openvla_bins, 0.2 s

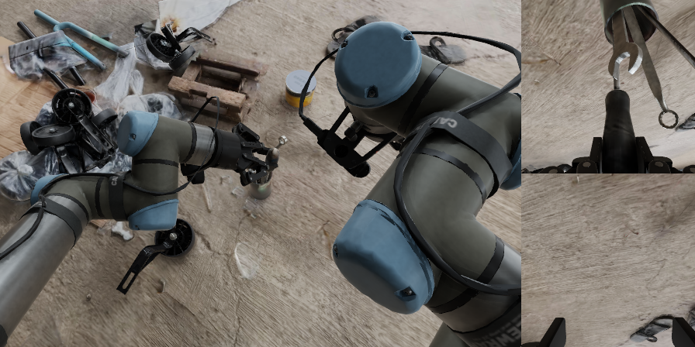R 220 -67 592, 36 12 93, -65 -68 34, 88. L 20 -32 750, 72 11 69, -18 -92 34, 31. Camera 895, 0 -45 -89

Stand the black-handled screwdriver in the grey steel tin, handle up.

128 128 128 128 128 128 255 128 130 132 128 128 128 1
